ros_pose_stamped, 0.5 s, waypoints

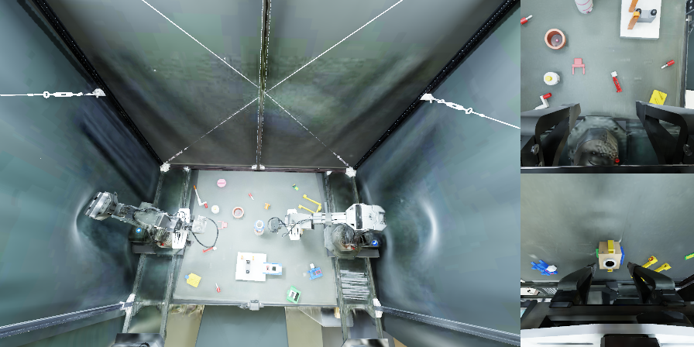R 48 -207 84, 3 -23 -97, 100 4 2, 63. L -29 275 302, -1 -28 -96, -100 0 1, 63. Camera -196 16 1252, 43 -2 -90, 1 -100 3
right_pose: {position: {x: 0.0481, y: -0.2066, z: 0.0837}, orientation: {x: 0.688, y: 0.716, z: -0.073, w: 0.092}}
right_gripper: {position: 0.0625}
left_pose: {position: {x: -0.0290, y: 0.2754, z: 0.3017}, orientation: {x: 0.700, y: -0.700, z: 0.097, w: 0.105}}
left_gripper: {position: 0.0631}

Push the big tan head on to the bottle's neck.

right_pose: {position: {x: 0.0505, y: -0.2180, z: 0.0539}, orientation: {x: 0.690, y: 0.711, z: -0.089, w: 0.100}}
right_gripper: {position: 0.0636}
left_pose: {position: {x: -0.0268, y: 0.2733, z: 0.2946}, orientation: {x: 0.704, y: -0.699, z: 0.092, w: 0.090}}
left_gripper: {position: 0.0636}
